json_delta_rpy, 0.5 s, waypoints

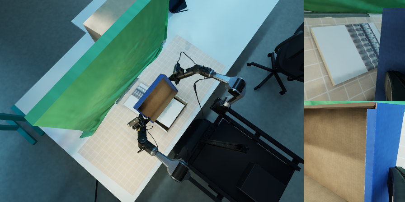R 456 -139 211, 55 58 -60, 42 -81 -41, 0. L 446 201 201, 58 -54 -60, -34 -84 43, 0. Camera 319 238 1218, 13 -16 -98, -78 -63 0

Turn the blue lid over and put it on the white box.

{"right": {"position": {"x": 48.9, "y": 2.1, "z": -20.1}, "rotation": {"roll": -0.1, "pitch": -8.2, "yaw": -0.2}}, "left": {"position": {"x": 45.8, "y": -0.6, "z": -8.1}, "rotation": {"roll": 0.8, "pitch": -9.2, "yaw": -1.2}}}
